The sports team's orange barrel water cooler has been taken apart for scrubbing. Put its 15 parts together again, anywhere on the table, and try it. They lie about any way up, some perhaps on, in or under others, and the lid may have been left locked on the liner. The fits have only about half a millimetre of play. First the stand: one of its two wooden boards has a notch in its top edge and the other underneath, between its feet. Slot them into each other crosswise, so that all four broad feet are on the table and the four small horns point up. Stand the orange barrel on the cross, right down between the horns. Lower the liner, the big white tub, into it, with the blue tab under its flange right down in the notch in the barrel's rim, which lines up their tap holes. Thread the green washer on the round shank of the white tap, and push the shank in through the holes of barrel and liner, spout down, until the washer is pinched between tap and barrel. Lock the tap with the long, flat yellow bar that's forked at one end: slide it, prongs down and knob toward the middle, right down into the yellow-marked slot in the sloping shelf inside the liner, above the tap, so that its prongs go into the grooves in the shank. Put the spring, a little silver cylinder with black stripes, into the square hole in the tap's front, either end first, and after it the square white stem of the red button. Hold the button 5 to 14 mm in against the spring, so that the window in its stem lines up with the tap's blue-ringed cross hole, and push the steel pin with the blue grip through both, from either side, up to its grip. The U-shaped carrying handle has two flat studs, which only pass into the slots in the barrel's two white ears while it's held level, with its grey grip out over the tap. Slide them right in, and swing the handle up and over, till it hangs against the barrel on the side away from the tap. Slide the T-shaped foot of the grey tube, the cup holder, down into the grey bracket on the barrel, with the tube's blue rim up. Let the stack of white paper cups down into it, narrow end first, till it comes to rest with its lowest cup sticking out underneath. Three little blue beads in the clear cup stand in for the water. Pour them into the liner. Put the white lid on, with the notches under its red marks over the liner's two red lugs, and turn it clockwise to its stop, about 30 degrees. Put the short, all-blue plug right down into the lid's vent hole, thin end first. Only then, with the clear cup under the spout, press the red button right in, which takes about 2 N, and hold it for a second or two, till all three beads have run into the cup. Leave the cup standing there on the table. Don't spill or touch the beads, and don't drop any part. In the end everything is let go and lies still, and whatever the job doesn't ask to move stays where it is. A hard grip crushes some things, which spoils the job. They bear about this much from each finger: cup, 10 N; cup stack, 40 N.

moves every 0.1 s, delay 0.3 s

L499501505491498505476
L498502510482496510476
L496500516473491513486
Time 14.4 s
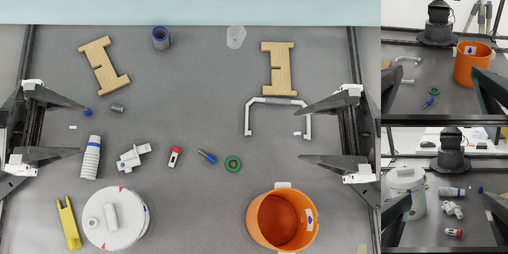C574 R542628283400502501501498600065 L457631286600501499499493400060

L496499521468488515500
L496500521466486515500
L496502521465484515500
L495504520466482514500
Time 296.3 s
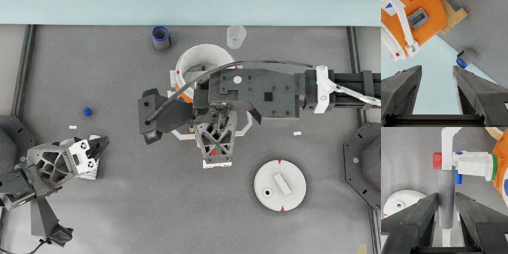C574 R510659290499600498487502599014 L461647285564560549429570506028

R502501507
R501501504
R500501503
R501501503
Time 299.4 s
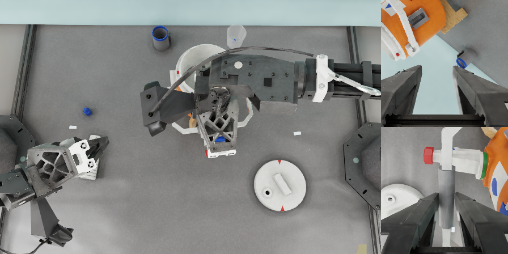C574 R510659294500600496485504599014 L461647285564560549429570506028

R499500502
hold
hold
R500500502
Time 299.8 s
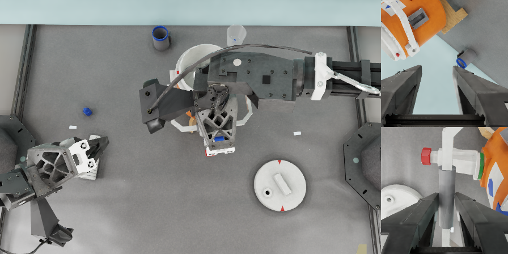C574 R510659295500600496485504599014 L461647285564560549429570506028

R500501504
R499501504
R498500504501501500500
R499500503
R500500503
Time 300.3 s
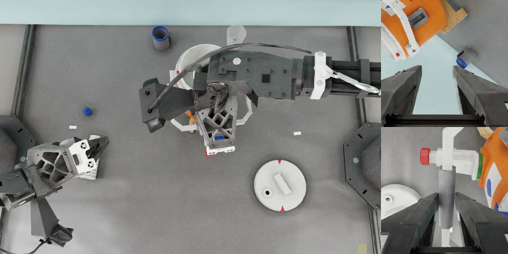C574 R509659296500600496485504599014 L461647285564560549429570506028

hold
hold
hold
hold
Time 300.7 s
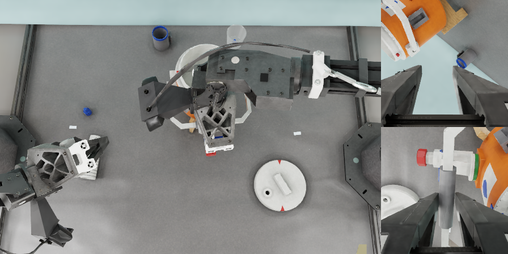C574 R509659296500600497485503599014 L461647285564560549429570506028

R499500503500501499500
R498500504499502499500
R499500505
R499500506
R499500505
R499500504
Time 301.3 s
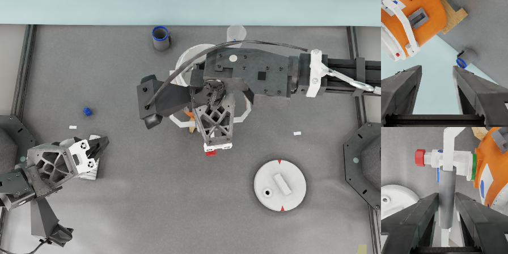C574 R509659298501600497487503599014 L461647285564560549429570506028

R500501503
R500501502
R500501502
R500501502
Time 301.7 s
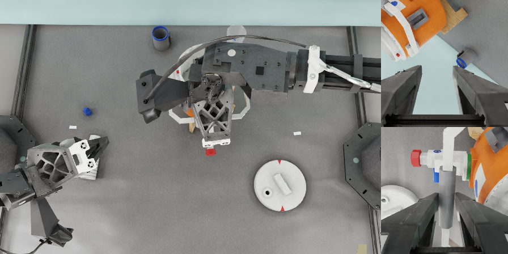C574 R509659298501600496487504599014 L461647285564560549429570506028

R500501502
R500501502
hold
hold
R500501502
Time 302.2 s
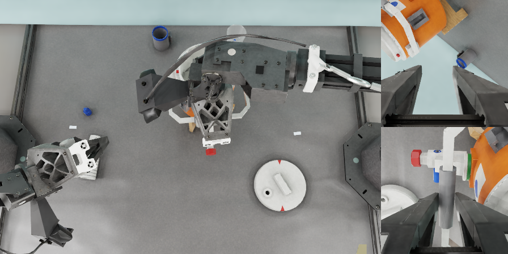C574 R509659299501600496486504599014 L461647285564560549429570506028

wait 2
R500501503
R500501505500499499500
R501501504
R501501502
hold
R501501501
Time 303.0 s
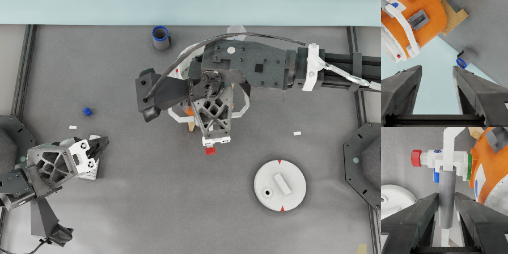C574 R508659299501600496485504599014 L461647285564560549429570506028

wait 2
R501501500503500500500
R501501500505500500500
R500501498507500500500
R501500496507500501500
R501500495507499501500
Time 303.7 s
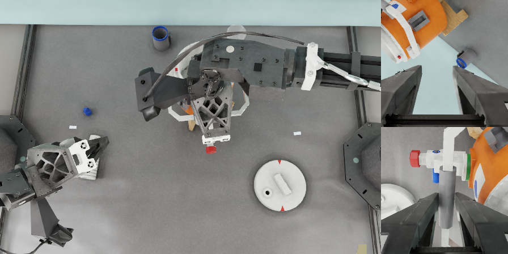C574 R508659301501600499486501599014 L461647285564560549429570506028

R501498495507499501500
R501496495507499502500
R501495495507499502500
R501494496505499502500
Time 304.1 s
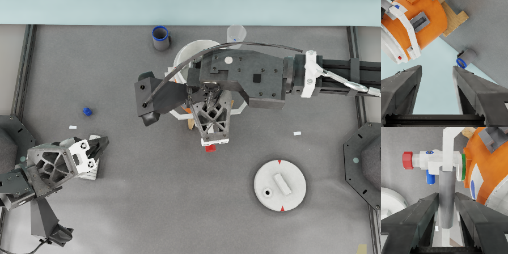C574 R508661301502600507486494599014 L461647285564560549429570506028

R501493497503499502500
R501493497
R501493498
R501493498
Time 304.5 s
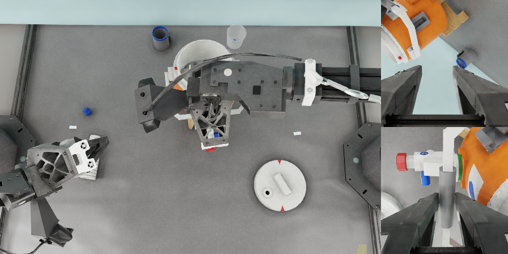C574 R508661302502599512485488598014 L461647285564560549429570506028

R501492497
R501492497
R501492496
R501493498
R501495497
R500497497
R500499497
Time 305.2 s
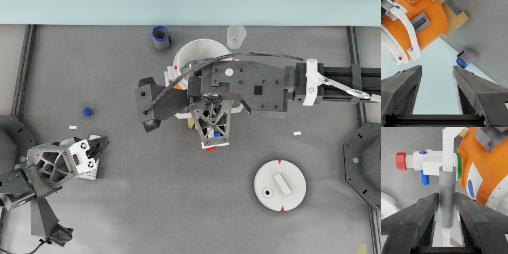C574 R508660302500599513485487598014 L461647285564560549429570506028

R500501497
R500501498
R500501497
hold
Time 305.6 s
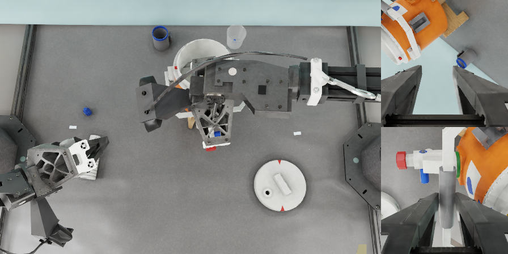C574 R509659302500599514485487598014 L461647285564560549429570506028

R500501498
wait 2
R500493500
R499487501498500501500
R498481504498500502500
R496477508498500503500
R496473511497500504500
R496472514497500505500
R495467519496501506500
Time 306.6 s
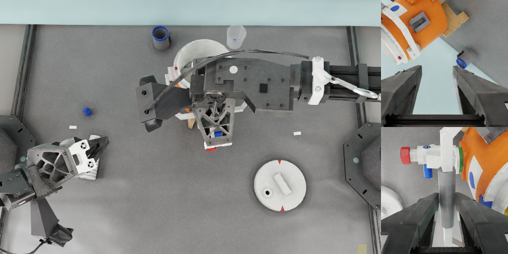C574 R509655301501599511485490598014 L461647285564560549429570506028

R495465523495501506500
R495465528494501507509
R495469532494501508500
R495476534493501507500
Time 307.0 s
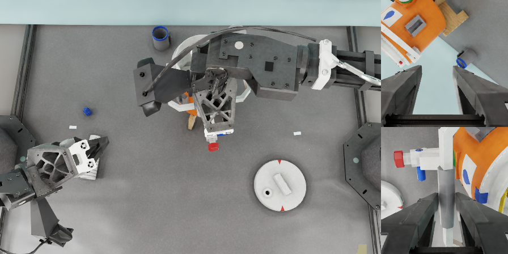C574 R508647306497600505485495599015 L461647285564560549429570506028

R495481535492501507500
R495490538492501506500
R494498538491501505500
R494504538491501505500
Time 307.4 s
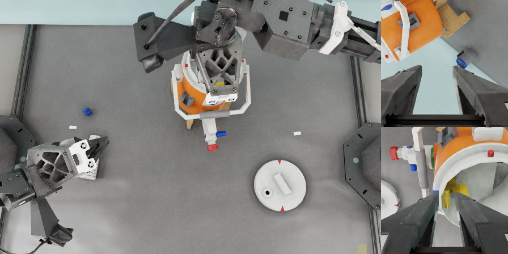C574 R507638316488599496485502599014 L461647285564560549429570506028

R493507538491501505500
R494512537491502505500
R494516536491502505500
R495520533492502506500
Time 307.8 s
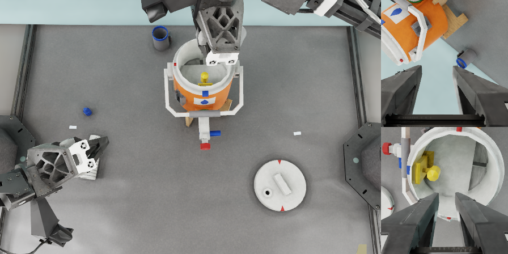C574 R505638328482597486485511598014 L461647285564560549429570506028

R494523532492502506500
R495524527493502505500
R496525522493501504500
R497522517494501504500
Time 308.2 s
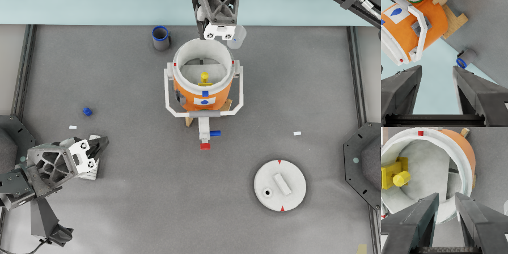C574 R504644338476595478486519597014 L461647285564560549429570506028

R498522514495501503500
R499523511495501502500
R499524510495501502500
R500525509495501502500
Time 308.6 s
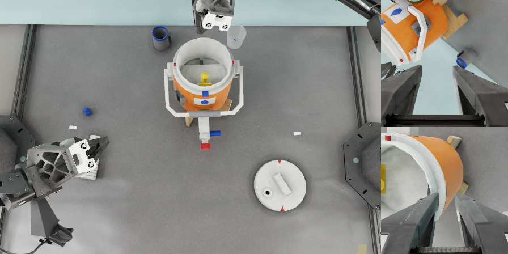C574 R503649342472592474486523596014 L461647285564560549429570506028

R501526507496501502500
R501519506497501501500
R501518505497501501500
R501518503497501501500
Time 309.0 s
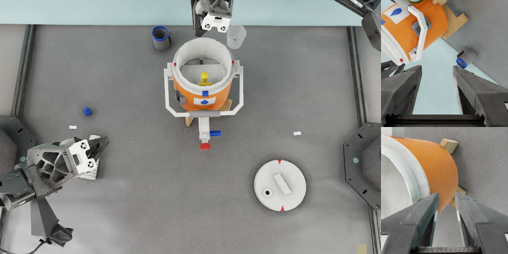C574 R502656344469590470486527595014 L461647285564560549429570506028

R501518504497501501500
R502514504
R502513503
R501514502
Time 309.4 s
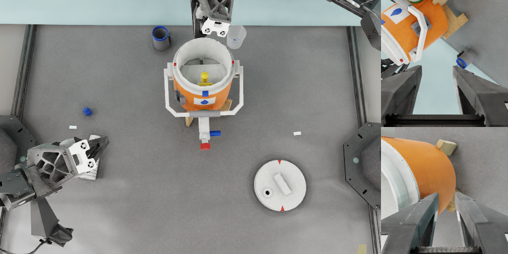C574 R502659344468590469486528595014 L461647285564560549429570506028

R501513502497500500500
R500514501497500500500
R500515500497501500500
R500511500
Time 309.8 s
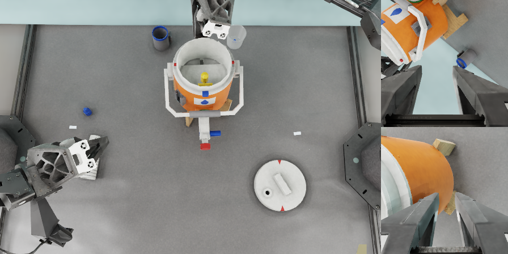C574 R502662344468589468487529595014 L461647285564560549429570506028

R501509501
R501507500498499500495
R500506500498499500495
R501506501498500500495
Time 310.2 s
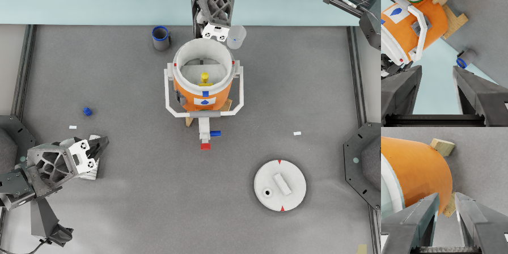C574 R502664344467589468488530595014 L461647285564560549429570506028

R500506501498500500495
R500504501
R501503503
R501501502
